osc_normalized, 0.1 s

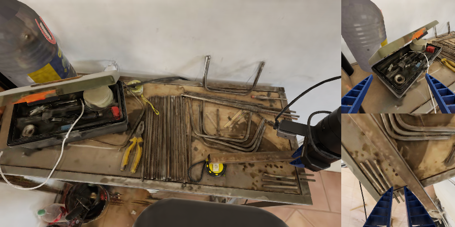R 306 -344 74, -3 1 -100, 90 -42 -3, 20. L 238 520 207, 86 -44 -26, -46 -89 -1, 102. Camera 124 11 622, 48 5 -87, 9 -100 0

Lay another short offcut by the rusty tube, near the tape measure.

[0.110, -0.002, -0.010, 0.003, 0.002, -0.058, 0.58, 0.000, 0.000, 0.000, 0.000, 0.000, 0.000, -1.00]
